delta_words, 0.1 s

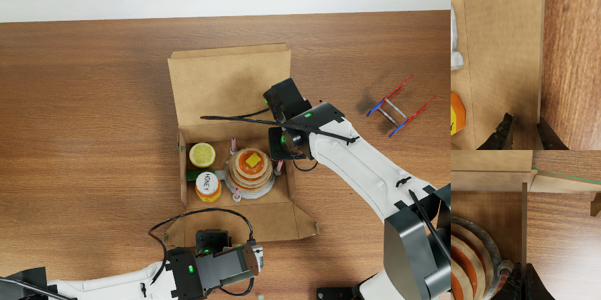R 116 782 312, 0 97 26, 100 -2 6, 2. L -34 838 114, 19 86 48, 5 48 -88, 18. Camera 867, -3 93 36, 100 3 0

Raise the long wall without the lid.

R near 1 cw 1 tipleft 1 close 2 L right 3 up 40 away 23 tipnear 6 tipright 2 close 14
